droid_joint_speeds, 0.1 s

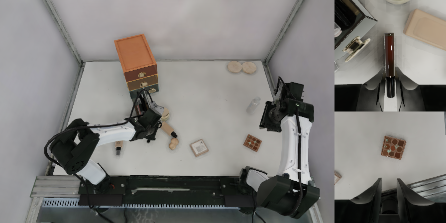R joints -19 63 64 -67 0 0, 202 -374 196, 40 -14 -91, -33 -94 0, 23. L joints -44 90 41 -12 -13 -18, 246 104 25, 50 -19 -84, -38 -92 -2, 14. Camera -171 12 940, 51 2 -86, 1 -100 -1

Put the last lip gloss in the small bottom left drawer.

[0.00, 0.00, 0.00, 0.00, 0.00, 0.00, 0.73, -0.49, -0.18, 0.58, -1.37, -0.82, -1.19, 1.00]
